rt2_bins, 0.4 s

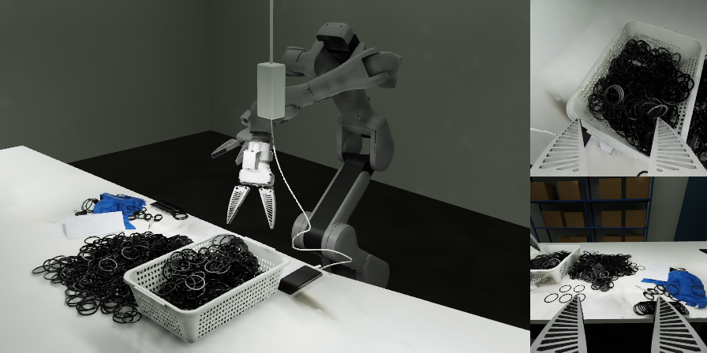R 335 -260 217, 92 0 -38, -1 -100 -2, 119. L 661 173 192, 42 21 -89, 44 -90 -1, 119. Camera 1743 1194 879, -70 -62 -34, -66 75 0

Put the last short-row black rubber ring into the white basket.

0 128 128 128 128 128 128 2 118 121 135 128 128 128 0
